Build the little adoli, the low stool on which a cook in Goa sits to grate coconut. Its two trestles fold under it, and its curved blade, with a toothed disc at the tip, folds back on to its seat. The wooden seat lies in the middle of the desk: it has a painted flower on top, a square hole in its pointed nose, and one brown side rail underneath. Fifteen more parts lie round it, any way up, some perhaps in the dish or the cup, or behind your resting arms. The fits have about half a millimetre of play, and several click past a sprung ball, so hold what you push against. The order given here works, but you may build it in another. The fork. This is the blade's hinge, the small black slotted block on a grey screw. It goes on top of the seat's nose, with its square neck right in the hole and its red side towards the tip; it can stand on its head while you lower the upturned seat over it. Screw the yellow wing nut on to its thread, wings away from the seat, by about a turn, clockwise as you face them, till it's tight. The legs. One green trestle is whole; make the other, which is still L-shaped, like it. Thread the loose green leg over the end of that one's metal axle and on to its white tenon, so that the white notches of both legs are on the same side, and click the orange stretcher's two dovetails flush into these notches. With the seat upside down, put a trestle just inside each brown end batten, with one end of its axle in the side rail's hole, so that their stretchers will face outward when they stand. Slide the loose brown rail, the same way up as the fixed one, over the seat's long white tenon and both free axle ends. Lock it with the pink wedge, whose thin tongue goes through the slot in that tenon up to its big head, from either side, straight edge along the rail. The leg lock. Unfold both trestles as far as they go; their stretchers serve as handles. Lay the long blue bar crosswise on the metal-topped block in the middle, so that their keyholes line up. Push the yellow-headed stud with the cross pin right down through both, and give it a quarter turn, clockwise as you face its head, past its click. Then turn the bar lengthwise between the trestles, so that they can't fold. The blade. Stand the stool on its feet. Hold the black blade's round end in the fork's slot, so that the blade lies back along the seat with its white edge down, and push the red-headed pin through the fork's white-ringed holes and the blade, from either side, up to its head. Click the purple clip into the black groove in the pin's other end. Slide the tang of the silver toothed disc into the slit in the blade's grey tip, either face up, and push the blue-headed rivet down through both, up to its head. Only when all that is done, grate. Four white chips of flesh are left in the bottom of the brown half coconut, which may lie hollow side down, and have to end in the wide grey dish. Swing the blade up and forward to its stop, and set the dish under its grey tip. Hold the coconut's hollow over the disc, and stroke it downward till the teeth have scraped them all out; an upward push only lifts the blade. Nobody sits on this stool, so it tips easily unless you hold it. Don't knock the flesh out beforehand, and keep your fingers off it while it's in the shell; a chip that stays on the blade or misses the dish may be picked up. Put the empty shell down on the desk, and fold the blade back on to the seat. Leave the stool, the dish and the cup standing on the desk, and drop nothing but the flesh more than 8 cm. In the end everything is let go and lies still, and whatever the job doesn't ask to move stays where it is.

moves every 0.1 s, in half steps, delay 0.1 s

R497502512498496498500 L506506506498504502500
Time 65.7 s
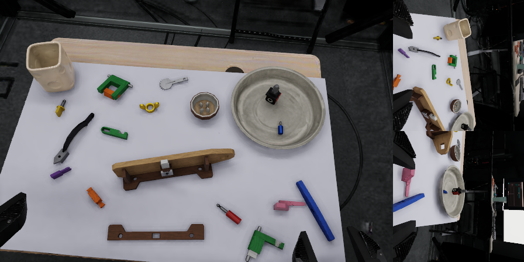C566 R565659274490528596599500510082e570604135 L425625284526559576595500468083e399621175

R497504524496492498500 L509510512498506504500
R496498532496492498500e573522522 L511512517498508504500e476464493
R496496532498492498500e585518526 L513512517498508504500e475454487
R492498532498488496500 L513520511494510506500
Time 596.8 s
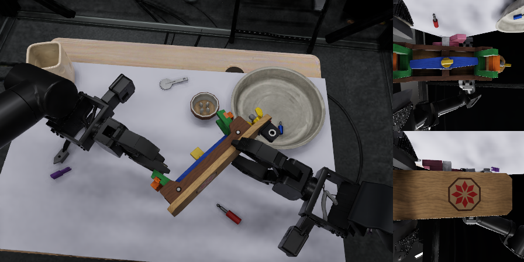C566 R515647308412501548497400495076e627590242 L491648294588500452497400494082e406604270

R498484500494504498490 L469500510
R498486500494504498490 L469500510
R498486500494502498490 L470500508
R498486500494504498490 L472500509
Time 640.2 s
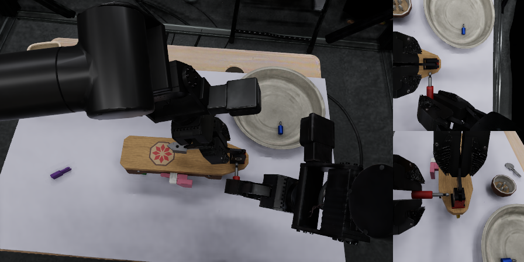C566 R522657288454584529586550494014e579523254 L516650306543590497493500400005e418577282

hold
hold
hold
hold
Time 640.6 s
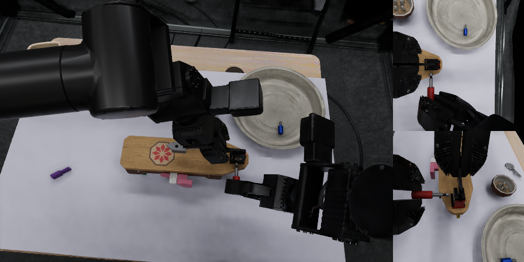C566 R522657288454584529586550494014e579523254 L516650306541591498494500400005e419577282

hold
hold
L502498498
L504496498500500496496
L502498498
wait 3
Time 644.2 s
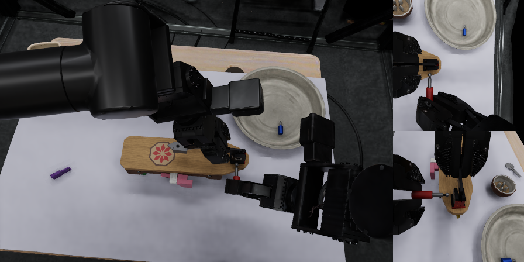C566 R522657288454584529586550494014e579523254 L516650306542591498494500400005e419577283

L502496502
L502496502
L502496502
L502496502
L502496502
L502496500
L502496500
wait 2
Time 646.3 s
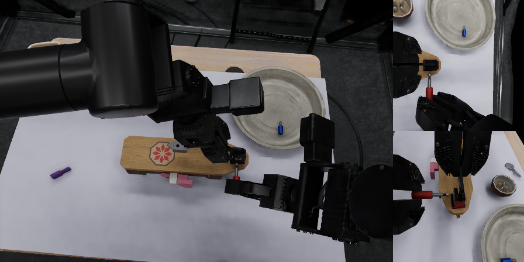C566 R522657288454584529586550494014e579523254 L517650306542591499495501400005e419577283

hold
hold
hold
L500502500
L500502498
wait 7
L502502500
L502504500
hold
L500504502
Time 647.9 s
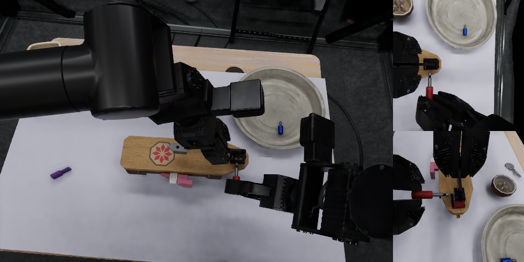C566 R522657288454584529586550494014e579523254 L517651306541591498495500400005e419577283

L500506502
L500508502
L500508502
L500508502
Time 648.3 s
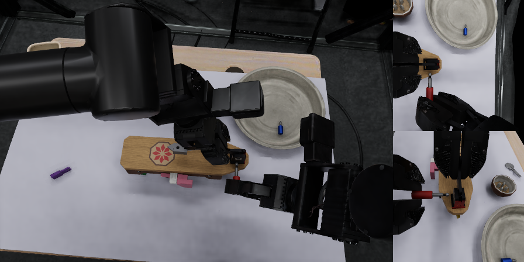C566 R522657288454584529586550494014e579523254 L517652306541591498495501400005e419578283

L500510502
L500500500
L500500500
hold
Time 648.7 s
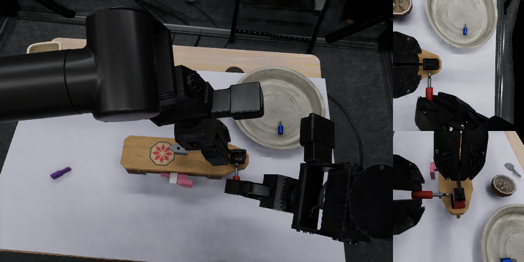C566 R522657288454584529586550494014e579523254 L517652306542591498495500400005e419578283

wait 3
L500502500
L500506500
L500508500
L500510500
L500508500
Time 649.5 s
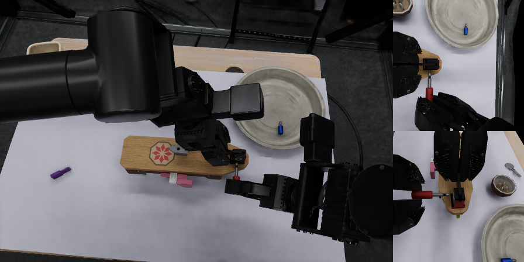C566 R522657288454584529586550494014e579523254 L517653306541591498495501400005e419578283

L500508500
L500508502
L500510500
L500510500
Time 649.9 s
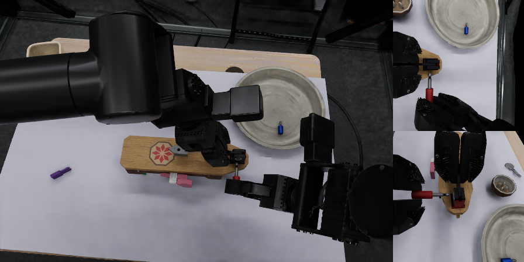C566 R522657288454584529586550494014e579523254 L517654306541591498495500400005e419579283

L500506500
hold
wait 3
L498504502500502498496
L496504502
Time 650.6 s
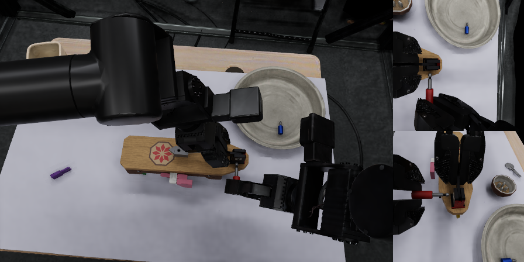C566 R522657288454584529586550494014e579523254 L517655306542591498494501400005e419580283

L494504502
L496504500
L496502500
L496502502
L496502502
L496502502
L496502502
L496502502
L496502502
L496502500
hold
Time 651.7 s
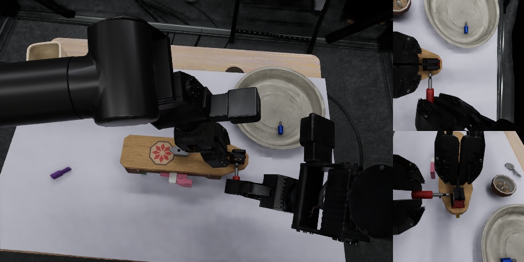C566 R522657288454584529586550494014e579523254 L517656306542591498494501400005e418580282

hold
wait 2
L500498500
L498498500
hold
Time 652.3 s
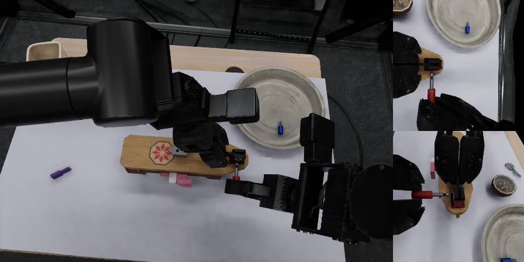C566 R522657288454584529586550494014e579523254 L516656306542591498494501400005e418580282

hold
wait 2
L504498500500502500496
L506496500
L506498500
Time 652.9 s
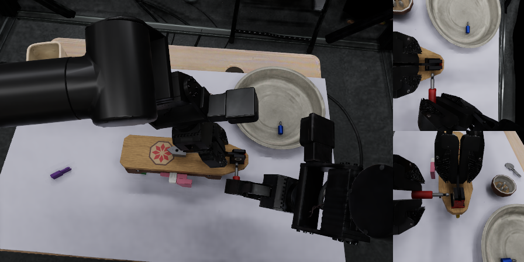C566 R522657288454584529586550494014e579523254 L516656306542591498494500400005e418580282

L504498500
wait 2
R502502506502498498490
R505502510
R505502510
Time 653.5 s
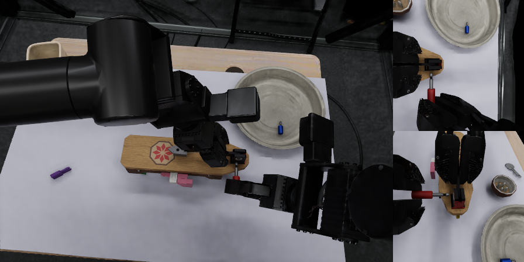C566 R522657289454584529587549495014e579523254 L516656306542591498493501400005e418580282

R502500504
hold
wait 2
R500500502502500500490
hold
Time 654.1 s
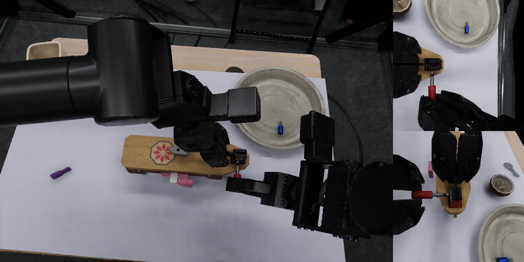C566 R522657290454584530587549495014e579523255 L516656306542591498493501400005e419580282

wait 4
R500500502
hold
R502500504
R502500506
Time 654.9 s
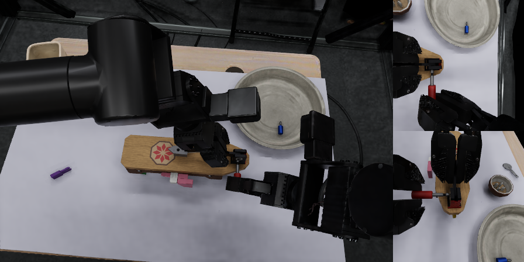C566 R522657290454584530587549495014e579523255 L516656306542591498493501400005e419580282

R502500508
R501500510
R501500512
R503498514
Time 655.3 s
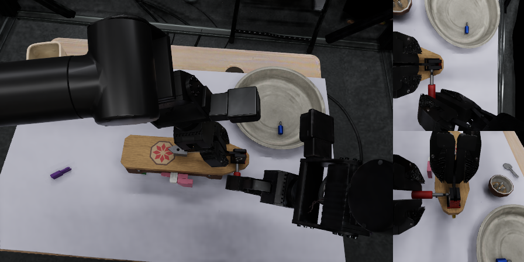C566 R522658291454584529587550495014e579523255 L516656306542591498493501400005e419580282

R503498518
R503496520
R505494522
R500500500500500500490 L500500496
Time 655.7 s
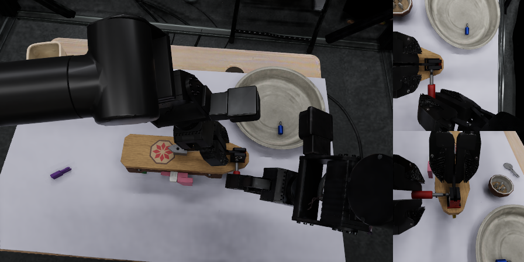C566 R522658291454584528587550495014e579524255 L516656307542591498494501400005e419579282

L500500496
hold
R500498504
R500498504
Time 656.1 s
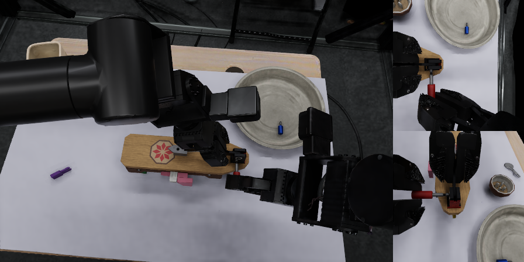C566 R522658291454584528587550495014e579524255 L516655306542591498493501400005e419579282

R500498502
R500498500
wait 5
R504496500500504500490
R506494496502508500490
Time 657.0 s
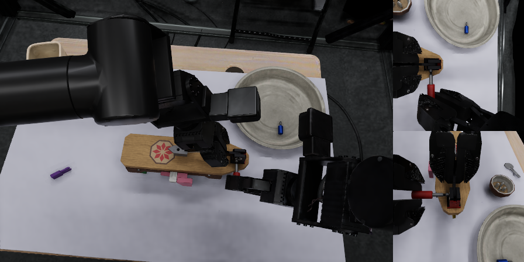C566 R522658290454584529587550495014e579523255 L516655306542591498493501400005e419579282

R504496496
R500500492
hold
hold
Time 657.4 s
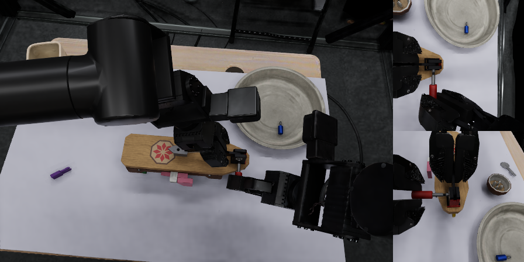C566 R523657290455583531586550493014e580523254 L516655306542591498493501400005e419579282

hold
hold
hold
R500504496
R500504494498498500490
R500504494
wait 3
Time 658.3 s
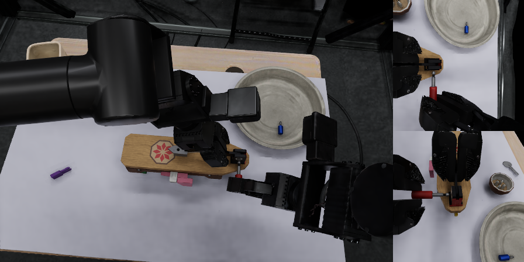C566 R523657289454584530587550493014e580523254 L516655306542591498493501400005e418579282

R498500504
R498500508502500500490
R498500504
hold
hold
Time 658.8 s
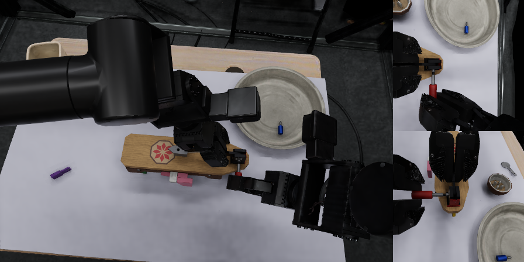C566 R523657290454584531587550493014e579523254 L516655306542591498493501400005e418579282

hold
R498500500
R500500502
R500500504
R500500504
R502500506
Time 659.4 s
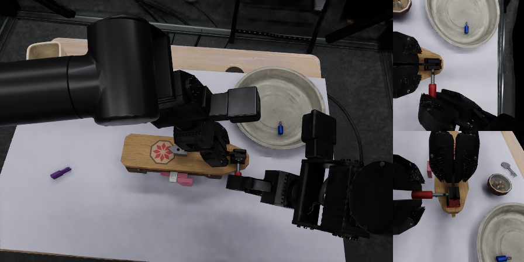C566 R522657291454583531586550493014e579523255 L516655306542591498493501400005e418579282

R502500508
R501500510
R501502510
R503498512
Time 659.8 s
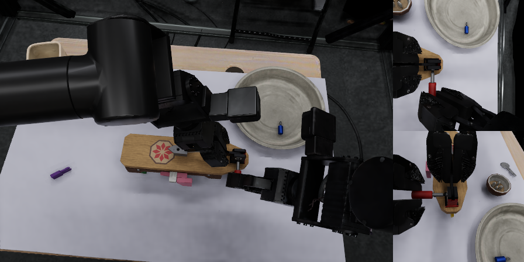C566 R522657292454583530586550493014e579523255 L516655306542591498493501400005e418579282

R500500500
R500500500500500500490
hold
hold
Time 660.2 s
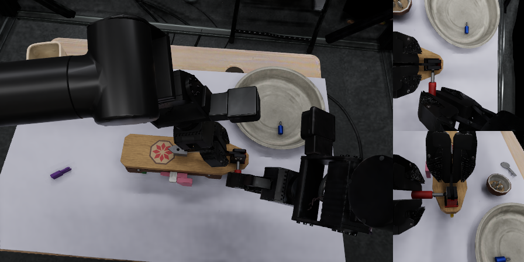C566 R522657292454584530586550493014e579524255 L516656306542591498493501400005e418579282

hold
hold
R502500506
R501500512
R501500516
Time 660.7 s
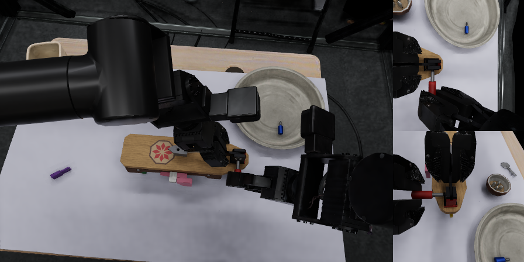C566 R522657293454584530586550493014e580524255 L516656306542591498493501400005e418579282

R501500514
R501500516
R500500500
R500500500500500500490
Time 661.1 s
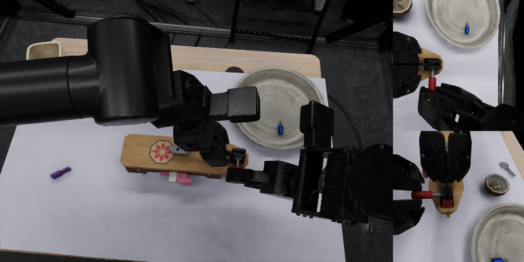C566 R522657294454584529586550493014e580524255 L516656306542591498493501400005e418579282

hold
hold
hold
hold
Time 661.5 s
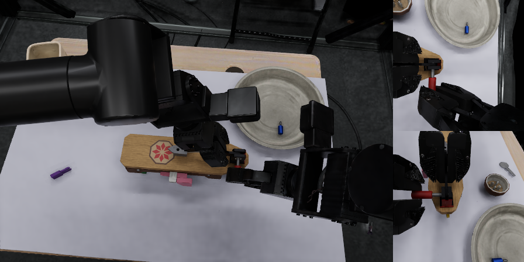C566 R522657294454584529586550493014e580524255 L516656306542591498493501400005e418579282

R500500504
R500500508
R499500510
R501500510
R500500500
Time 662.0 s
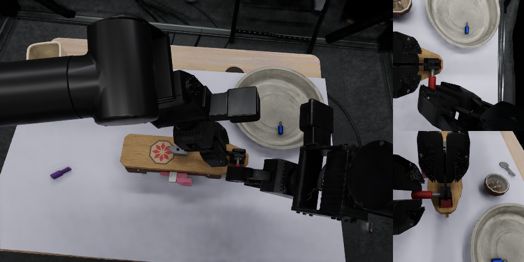C566 R522658295453584528586550493014e580524256 L516656306542591498493501400005e418579282

hold
hold
hold
hold
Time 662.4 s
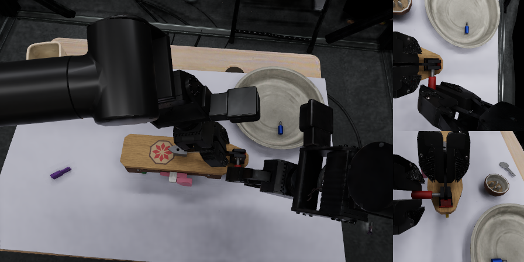C566 R522658294454584529586550493014e580524256 L516656306542591498493500400005e418579282

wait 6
R500500504
R500500508
R501500510
R503498512
R500500500
hold
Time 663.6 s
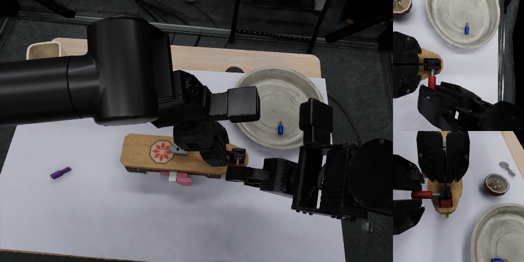C566 R522658295453584528586550493014e580524256 L516656306542591498493501400005e418579282

hold
hold
hold
R500500502499500512490 L500502500
R498498500501500522490
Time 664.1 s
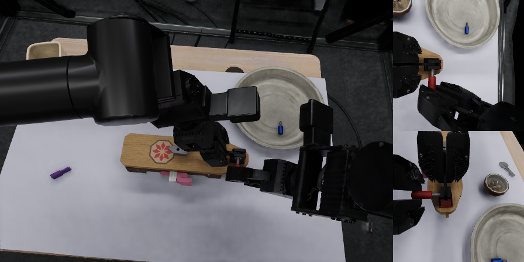C566 R522658295452583529586551493014e580525256 L516656306542591498493501400005e418579282

R500500500501500528490
R500500500503500528490
R500500500503500526490e489518521
R500500500503498526490e475518527
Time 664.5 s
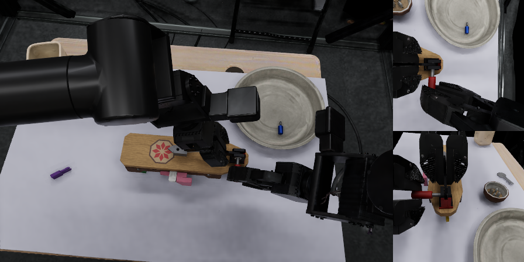C566 R522657294437572530574567494013e586529258 L516656306542591498493501400005e418579282

R500500500501498514490
hold
hold
hold
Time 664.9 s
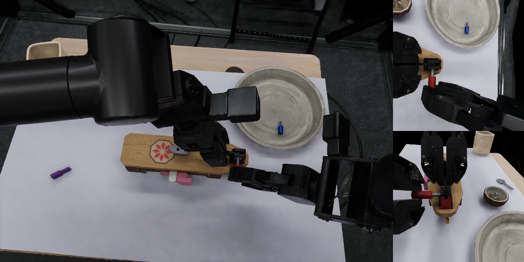C566 R522657294431566530568573495013e583531261 L516656306542591498493501400005e418580282

R500500504
R500500508
R501498510
R500500500
hold
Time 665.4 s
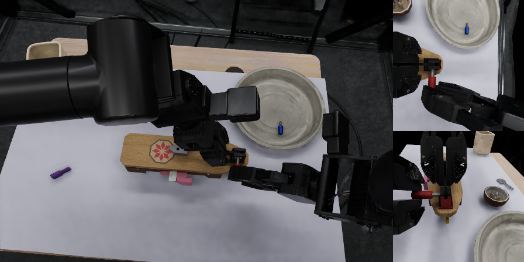C566 R522657295431566529568573495014e583531261 L516656307542591498493501400005e418580282

hold
hold
hold
hold
R502500500
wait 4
R500500500494500500490
R500498500490500501490
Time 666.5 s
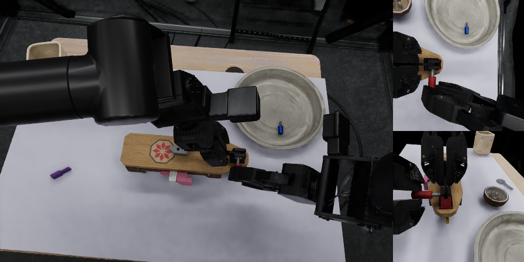C566 R522657295431566529568573494013e583531261 L516656306542591498493501400005e418580282

R502498500490500499490
R502498500490500499490
hold
hold
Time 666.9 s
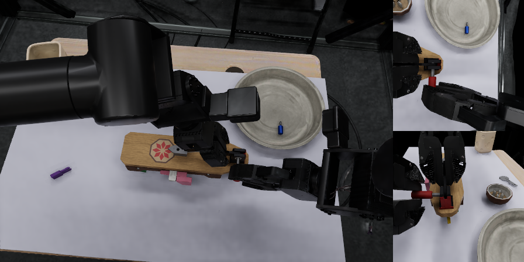C566 R522657295430567525567573490014e583530260 L516656306542591498493501400005e418580282

hold
hold
R502502500500500500514
R502502500500500500509
R500502500500500500506
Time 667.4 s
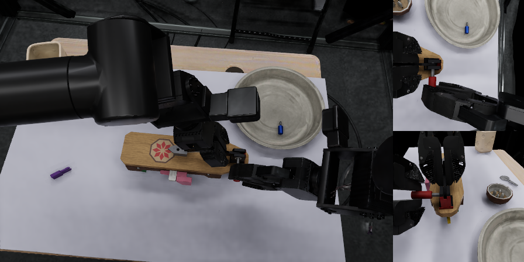C566 R522656295430567525567573490017e583530260 L516656306542591498493500400005e418580282

R498502494
R500502494
R500502494
R498502494
R498502494
R498502494
R500502494
R500502494
R500502494
R500502496
R500502496
R500502494
R500502494
R500502494
R500502496
R500502496
R500502496
R500502496
R500502496
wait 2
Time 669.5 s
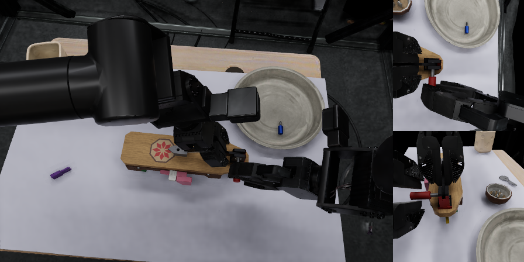C566 R522657295430567525567573490021e583530260 L516656306542591498493501400005e419580282

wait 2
R500500492504502498500
R501498486506504498500
R501498482506504498500
R503498486506502500500
R501496486506502500500
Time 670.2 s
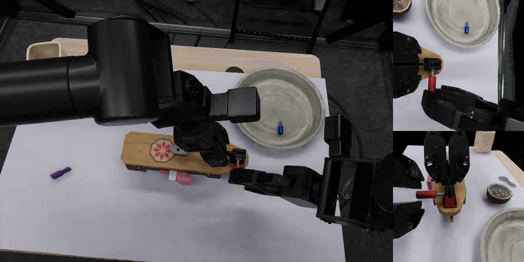C566 R522657292431567529568573492021e583530260 L516656306542591498493501400005e419580282

R501496486506502498500
R501498488
R502500496502502500488e482496503
R502498502502502500488e482496503
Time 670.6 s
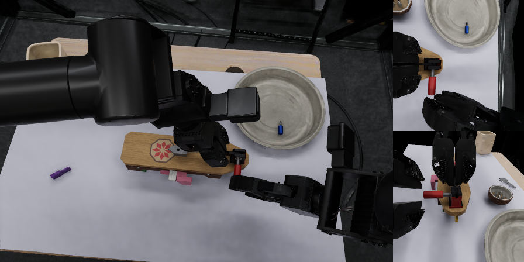C566 R522656290432566531568573493020e583530259 L516656306542591498493501400005e419580282

R500500500500500500491
hold
hold
hold
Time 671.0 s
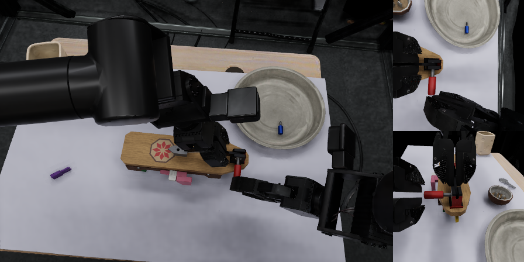C566 R522656289432566531568573493008e582529260 L516656306542591498493501400005e419580282

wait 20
R502500504
R502500508
R501500510
R499500510
